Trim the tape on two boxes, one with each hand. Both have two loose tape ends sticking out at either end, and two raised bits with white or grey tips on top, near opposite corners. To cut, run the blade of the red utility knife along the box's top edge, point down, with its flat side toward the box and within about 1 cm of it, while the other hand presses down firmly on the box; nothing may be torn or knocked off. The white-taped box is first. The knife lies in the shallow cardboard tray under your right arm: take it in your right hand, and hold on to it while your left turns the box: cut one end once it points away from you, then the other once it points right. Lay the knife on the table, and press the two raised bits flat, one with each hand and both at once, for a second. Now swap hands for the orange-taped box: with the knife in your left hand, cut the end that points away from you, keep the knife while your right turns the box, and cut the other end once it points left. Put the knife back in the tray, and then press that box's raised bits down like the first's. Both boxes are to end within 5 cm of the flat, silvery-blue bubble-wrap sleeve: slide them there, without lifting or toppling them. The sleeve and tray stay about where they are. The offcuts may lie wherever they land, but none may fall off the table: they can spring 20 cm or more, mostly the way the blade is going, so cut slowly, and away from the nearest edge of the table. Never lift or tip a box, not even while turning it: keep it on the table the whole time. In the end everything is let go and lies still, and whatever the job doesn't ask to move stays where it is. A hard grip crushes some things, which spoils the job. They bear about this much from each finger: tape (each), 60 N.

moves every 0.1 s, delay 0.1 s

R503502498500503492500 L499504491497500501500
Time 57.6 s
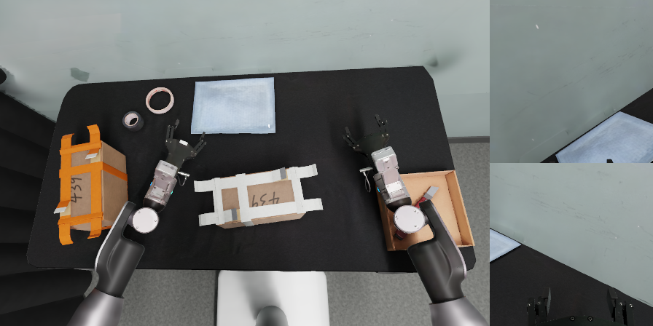C573 R563680331474505596591468527070e599660189 L448683332535502594588534466071e401660190

R506503495500506484500 L499507482494500503500
R507504491496507474500 L494513465493500502500
R509506489493508468500 L490517452494500501500
R510502489490506467500 L489524443494501501493
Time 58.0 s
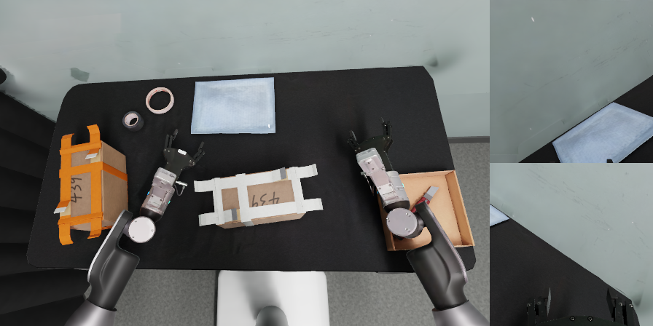C573 R567682328486516598581445521070e602658189 L446686323535510593587533464071e397658184

R510503488486504468500 L492523441494501500493
R513501487483500470500 L495523441494501499482
R515503486480497471500 L499523441495501498485
R519503484478494473494 L505522441494501497477
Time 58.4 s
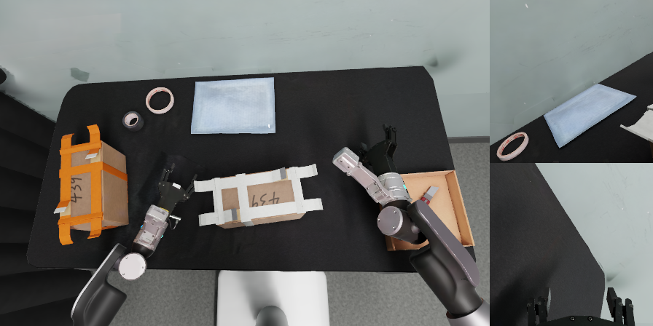C573 R572686322503543590551421535070e610650193 L443694300535516592587530461057e389650168

R520502482477492476494 L509522442493501496484
R524503480477488478493 L516518446492501495477
R524504479477485480500 L521517448492502494485
R528506475477482481494 L529512454492503491477
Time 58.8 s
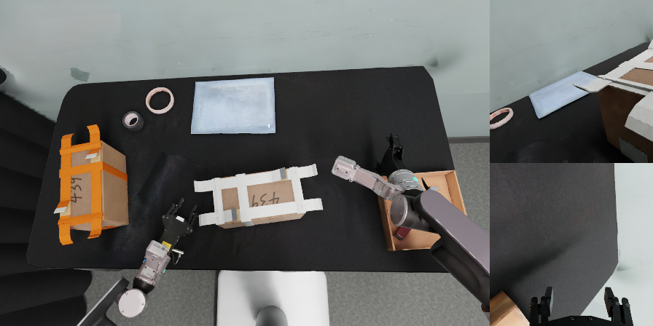C573 R579691313509570570518429568063e619633201 L446702279537522590588522458031e386642157

R530509472476480481500 L532512458491503490484
R534511469478479482494 L536508466491503488478
R532513467479477484500 L539507471490503486486
R532516464480475485495 L544504478490505483494
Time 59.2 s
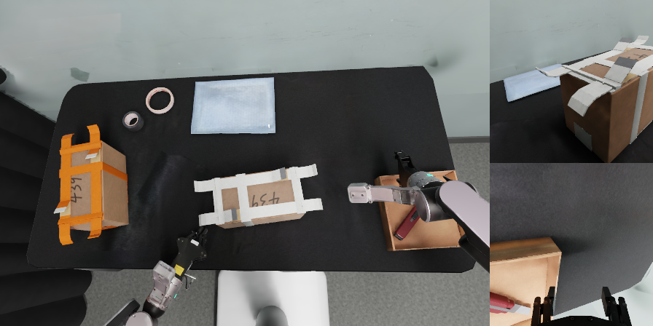C573 R589696300510588546478457588057e624622202 L458706264545527585588503453003e386640153

R532517462482474486500 L548503481489506480500
R532520461484473487500 L536501492492505484500
R531522460485472488500 L524502500495503488500
R522519471488477490500 L511502503498501494500
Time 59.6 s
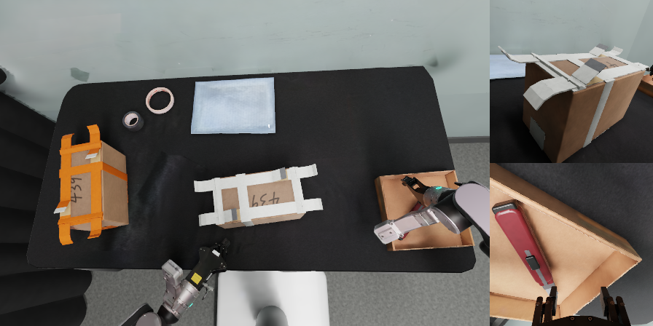C573 R600703284513595527438487577053e626617199 L474707257557527578582476448000e389643152

R513516482492483493500 L503501502
R505509492496491497500
R501504496
hold
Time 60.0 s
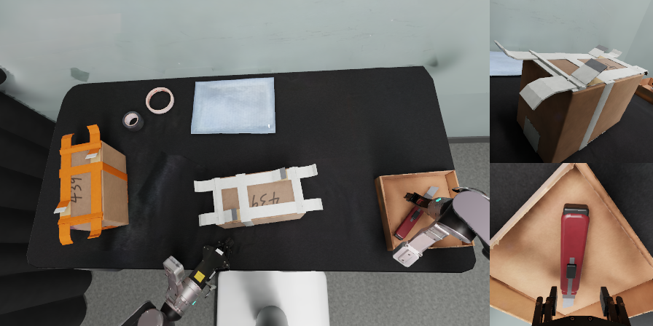C573 R605708278516597520423500564053e627616197 L476708257558526577581472448000e390645153

hold
R504507499500502500500
R507513498500503500500
R505517497
R501517498
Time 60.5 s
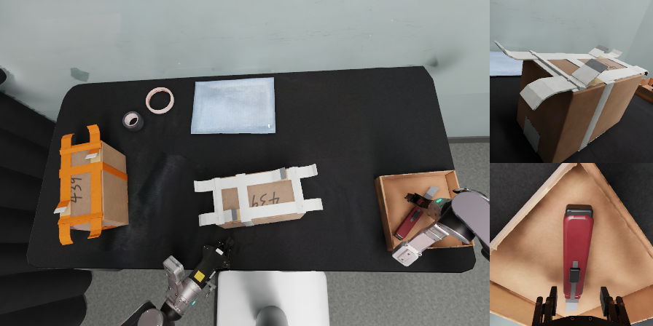C573 R606711277517596520424499565053e627617197 L476708257558526577581472448000e390645153

R500511499499501500460
R500505499499501500460
R500501500500500500460
R500500500500500500473
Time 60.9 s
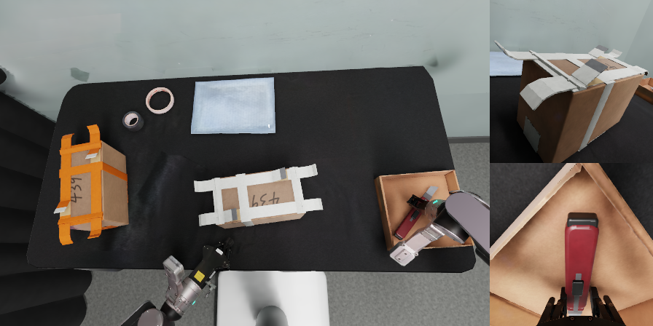C573 R606714277517597520425500566028e626618198 L476708257558526577581472448000e390645153

R500500500500500500473
R500500500500500500473
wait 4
R500483500
R500465500
R501454503
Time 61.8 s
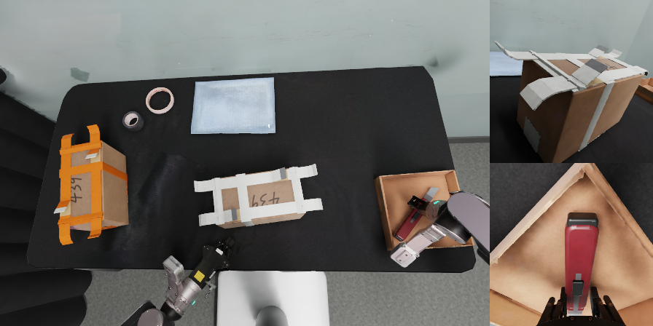C573 R606711276517597518425501566028e627617197 L476708257558526577581472448000e390645153

R501453504
R501471503
R501488504
R500498501
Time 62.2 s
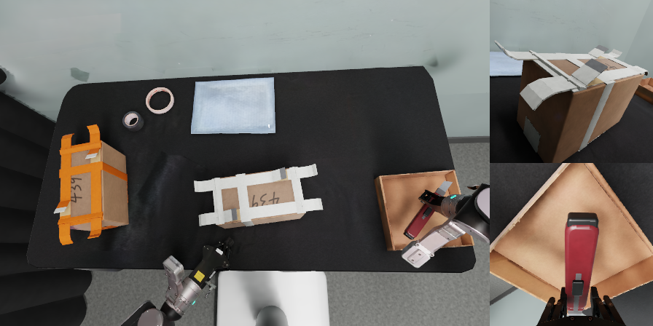C573 R606697277517597519425500566028e628613195 L476708257558526577581472448000e390645153

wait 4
R496496503504506505490 L499498508
R491494506507512511490 L497496516
R485489511511519519490 L492495525500503502500
R479486515514523524490 L489497529500506504500
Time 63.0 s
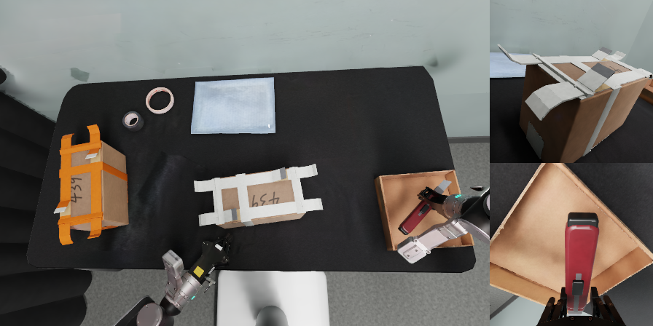C573 R603695279508596525435486574028e629611192 L475707261559526576580472448000e389646155

R477482518515524526490 L485497535502508507500
R474481518514524527490 L485498537502509509500
R471479520512523527490 L487497540502509510500
R468478521511522528490 L490497541502509509500
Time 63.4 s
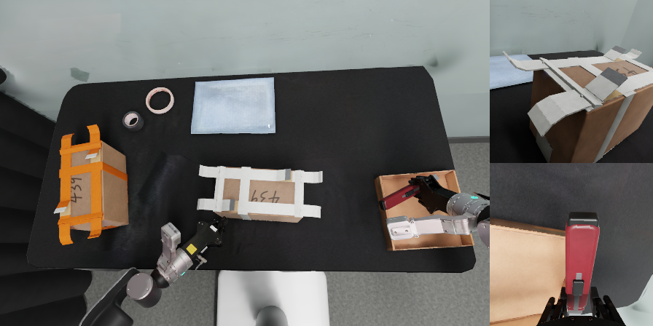C573 R591688288484587547476450583028e631607185 L472707273565532569576479438000e387647165

R465477523511521529490 L496497541503510509500
R464477523510521529490 L499497541503510509500
R462477524508520529490 L504496541503510508500
R459477524508519529490 L507496541503510508500
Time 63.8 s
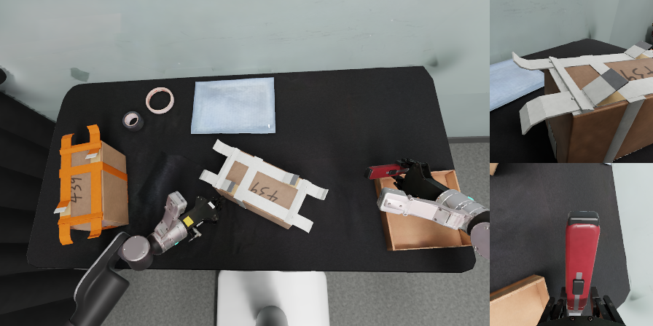C573 R577677298470566568527437573028e631608184 L471707288570539559567490427000e389651180

R458476525507520530490 L511496539503510508500
R457476524505520531490 L514496538503511508500
R457475524505519531490 L519496536503511507500
R457476524504520531490 L522496535503511507500
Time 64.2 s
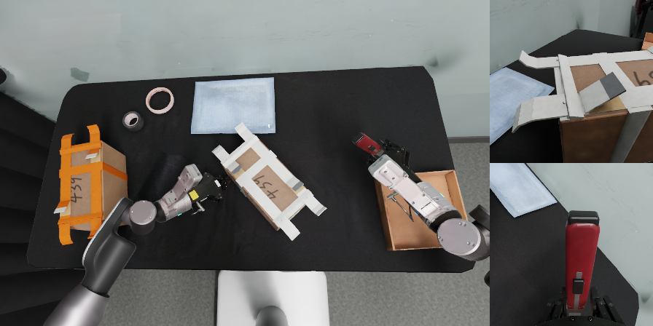C573 R562666310469544584571452551028e628617190 L475707302574546549556500417000e395653197

R458477523502521532490 L525497531503512508500
R457476521502521532490 L527497529504513508500
R460476520501522531490 L531497526504513508500
R462479520499522531490 L533498524504513508500
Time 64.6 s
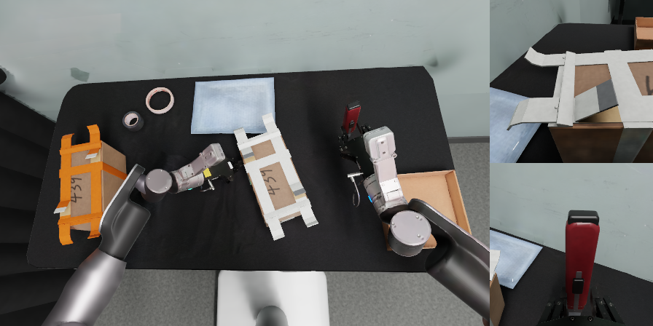C573 R547656320483528594597488521028e617635201 L485707314576553539540510409000e404652214

R468482517498517524490 L532497518503512507500
R474486513498512517490 L529498514503510505500
R487491508499507509490 L517498507502506503500
R494497503500502503490 L507499502
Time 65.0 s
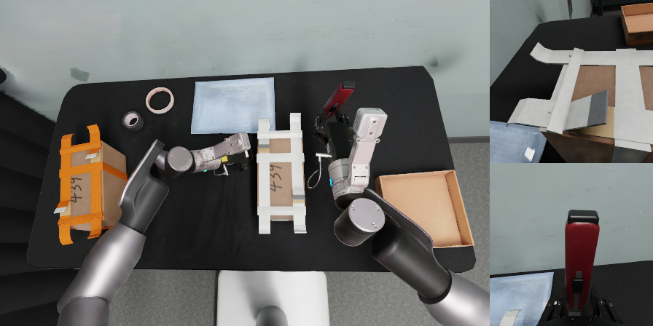C573 R536650326496526596598518499028e601649211 L495707320576558530525517405000e414648226

L502500499
L502500499
L502500499
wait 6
R499508500 L491490499500501499500
R497517501501501501490 L481480497500501498500
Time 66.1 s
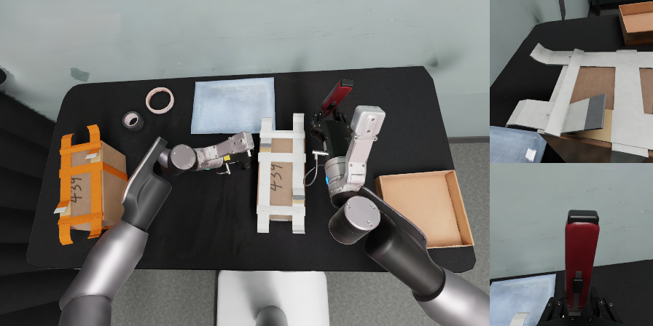C573 R536650327497525597598519498028e599651212 L496706320576558529523517404000e414648227

R495525500 L473459493501502496500
R495528499 L470447487502503494500
R497524499 L480447482502504494515
R497522499 L490454479501504494515
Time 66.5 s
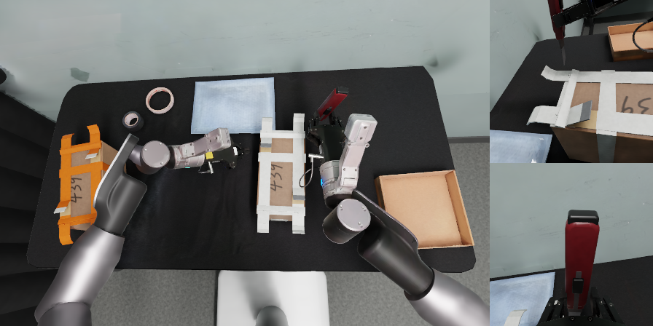C573 R535658327498524597598520497028e597653211 L488689316581552526520516403001e405645223

R498513499 L503460476499505494528
R498506499 L507466475498506494518
L516474473497507494526
L521481474496507494518
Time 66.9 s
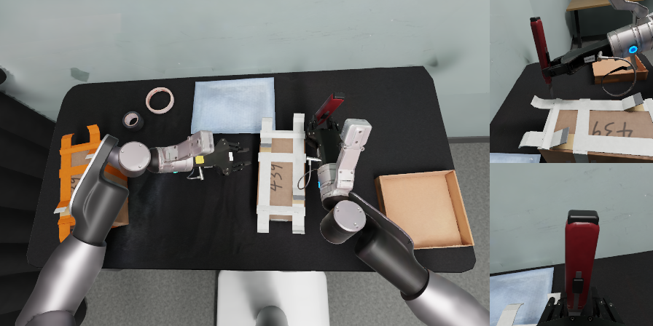C573 R535662327498525597598520497028e597654210 L490674305588545517513512402030e399643220

L527491474495508495527
L530497475494508496519
L535508476492509496513
L538515477491509496500e517503513
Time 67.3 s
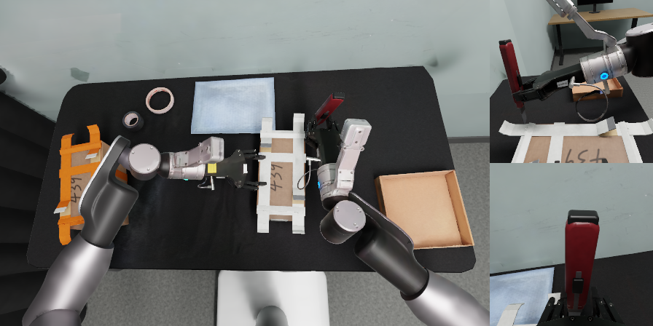C573 R534662327498525597598520497028e597654210 L501671294592540503502504400058e401644221

L524520487494505498500e512501510
L509522497497502500500
L499521502
L497520501
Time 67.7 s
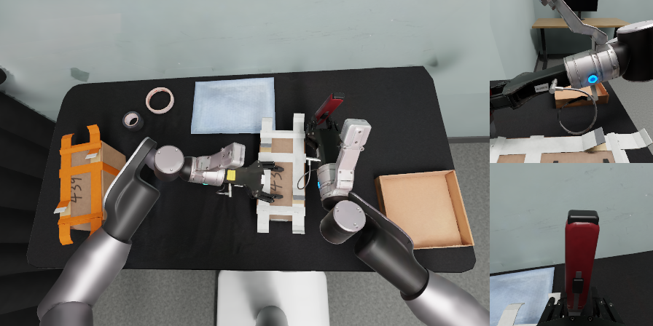C573 R534662327498525597598520497028e597654210 L510677289593537494495497400061e406645224

L496513501
L496510501
L496509501
L496509501
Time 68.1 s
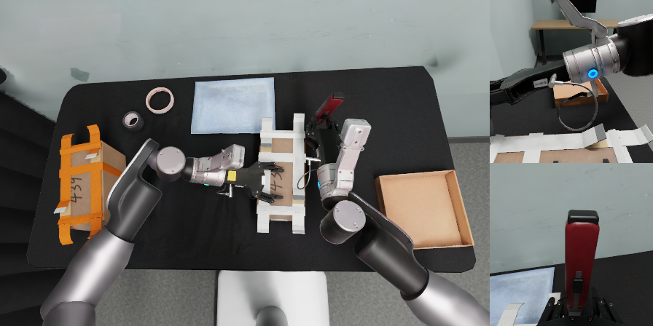C573 R534662327498525597598520497028e596654210 L510679289593536493494497400061e407646224

L496509501
L496509501
L496509501
L496509501
L496509501
L496509501
L496509501
L496509501
L496509501
R498500500500501500490 L496509501
R495500500 L496509501
R493500500 L496509501
R493499500 L496509501
R492499500500501500490 L496509501
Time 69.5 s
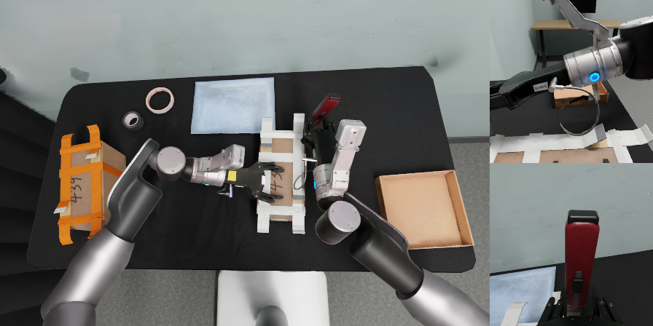C573 R532662327498525597598520496028e594655211 L510679289593536493494497400061e407646224

R489499500 L496509501e494495500
R484499499 L496509501e493494501
R481499499 L495509500
R481499500 L495509500
